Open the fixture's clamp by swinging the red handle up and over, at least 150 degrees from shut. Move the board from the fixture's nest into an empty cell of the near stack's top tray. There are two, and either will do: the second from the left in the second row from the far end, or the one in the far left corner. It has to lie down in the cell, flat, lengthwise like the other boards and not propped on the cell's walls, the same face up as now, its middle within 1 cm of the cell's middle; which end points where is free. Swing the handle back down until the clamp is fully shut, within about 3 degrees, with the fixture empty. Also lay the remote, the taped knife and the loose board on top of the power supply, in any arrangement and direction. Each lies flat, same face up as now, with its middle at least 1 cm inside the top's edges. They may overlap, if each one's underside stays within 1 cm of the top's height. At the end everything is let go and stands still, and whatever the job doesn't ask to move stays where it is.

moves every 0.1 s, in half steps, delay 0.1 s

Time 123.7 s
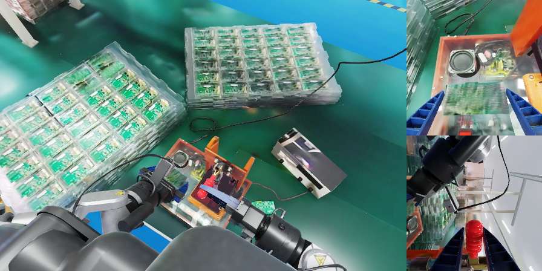C562 R505653294416499555498400495028e564658187 L481706320541569560583500444101e393636263

R502506504
R502506504
R502506504
R502506504 L500502500
R502506504
R502506504
R502506504
R502506504
R502506504
R502506504
R502506504
R502506504
R502506504 L499502498500500500495
R503506505 L499502498500500500495
R502506504 L499502498500500500494
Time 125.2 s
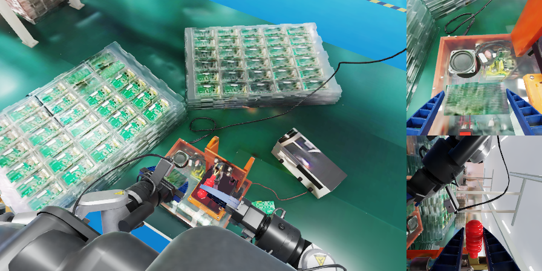C562 R505653294416499555498400495028e564658187 L481706320540569560583500444099e393636263

R502506504 L499502498500500500494
R502506504 L499502498500500500495
R502506504 L499502498500500500495
R502506504 L496478502500498500507
R502506504 L496456505
R502506504 L493432533500492500500
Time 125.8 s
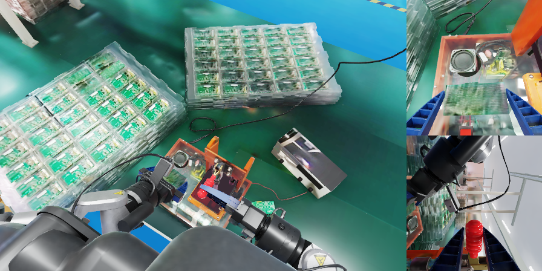C562 R505653294416499555498400495028e564658187 L480703320540570559584499445099e392635265

R502506504 L486426555500484500500
R502506504 L487416573504480500500
R502506504 L486420575504480500500
R502506504 L485418578504480498500
R502506504 L484418576504480498500
